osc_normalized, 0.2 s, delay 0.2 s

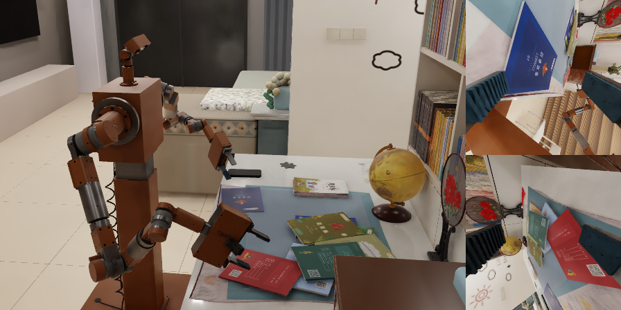R 516 -539 161, 79 29 -54, -51 -18 -84, 88. L 344 241 87, 52 -69 -50, 29 -40 87, 88. Base. Head 0 52. Camera 603 -1717 877, -12 93 -34, 99 13 0

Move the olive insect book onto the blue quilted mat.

[0.000, 0.000, 0.000, 0.000, 0.000, 0.000, -1.00, -0.019, 0.022, 0.071, 0.002, -0.002, -0.004, -0.99, 0.000, 0.000, 0.000, 0.000, 0.000]
